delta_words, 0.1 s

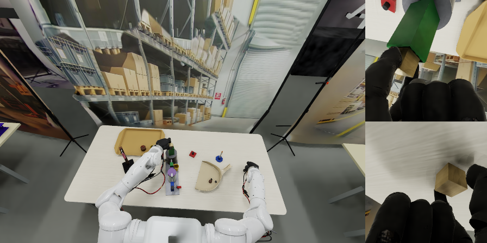R 571 1235 575, -31 89 35, -75 0 -67, 45, tips 3 -108 208, 10 -165 201, -3 -123 128, 10 -123 116, 29 -121 107. L -59 1023 654, 72 65 22, -32 3 95, 24, tips 0 128 219, -3 158 202, -14 122 126, 0 125 114, 14 123 106. Camera 1255, 2 75 66, 100 -3 0

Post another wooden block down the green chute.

R right 0 tipaway 0 close 1t501500500i500501500 L right 0 close 4t500500500i500500500
